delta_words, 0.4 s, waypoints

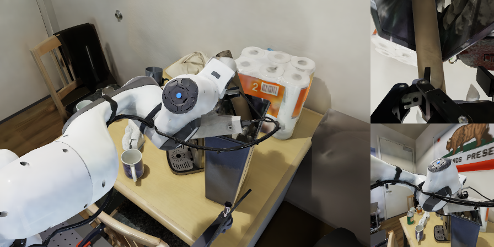R 108 531 697, 34 57 75, -93 33 17, 64. Camera 936, 0 68 74, 100 0 0

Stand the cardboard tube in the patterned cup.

R right 26 up 19 near 6 tipnear 1 tipright 4 open 1
